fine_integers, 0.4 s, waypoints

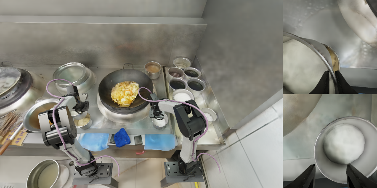R 348 -133 89, 26 -5 -96, -10 -99 3, 38. L 378 387 155, 38 9 -92, 0 -100 -10, 6. Camera -128 -9 917, 64 -2 -77, -2 -100 1
34810,-13318,8890,30683,-1460,4126,3779,37822,38720,15540,-29858,235,-5891,639

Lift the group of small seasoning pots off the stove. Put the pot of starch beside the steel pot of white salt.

35032,-12122,9290,30194,-1159,4031,3800,37822,38720,15540,-29872,221,-5804,0
